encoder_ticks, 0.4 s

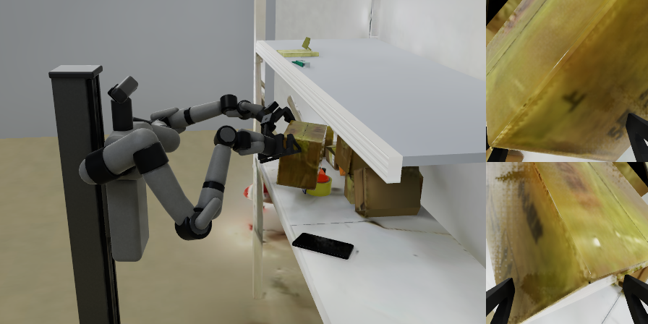R joints -27 5 -41 -135 -24 76 -34, 532 125 202, 67 60 -43, 74 -51 44, 90. L joints 20 80 55 -128 45 25 -45, 548 319 203, 76 -44 -47, -64 -55 -53, 90. Torso joints 419. Base. Camera 423 -1641 814, -2 94 -34, 100 2 0
1743,2106,1576,511,1773,2912,1658,90,2273,2958,2669,590,2563,2328,1541,90,419,0,0,2048

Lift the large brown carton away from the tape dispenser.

1756,2196,1666,464,1802,2860,1588,89,2201,3020,2556,529,2631,2367,1682,89,419,0,0,2048
